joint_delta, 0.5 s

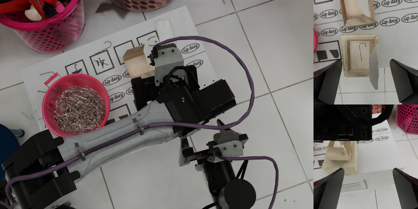R joints 16 82 11 61 -22 0, 313 -67 110, 78 61 -14, 61 -79 -6, 84. L joints -40 112 89 -60 -39 -73, 347 39 107, 47 44 -77, 61 -79 -7, 84. Camera 148 -29 966, 20 8 -98, 38 -92 0

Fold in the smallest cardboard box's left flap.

R500500500500500500499 L526472621388523577501
